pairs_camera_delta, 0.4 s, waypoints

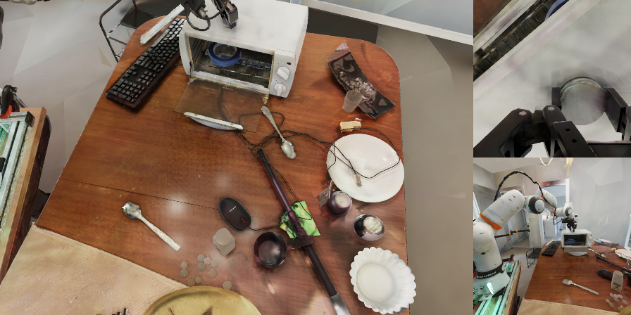R -25 -409 897, 23 30 93, -53 -76 38, 44. Camera 836, 0 -45 -89

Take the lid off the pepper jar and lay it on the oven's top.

position x=+0 y=+0 z=+0 rotation rx=+0.0 ry=+0.1 rz=+0.0 grip=+14
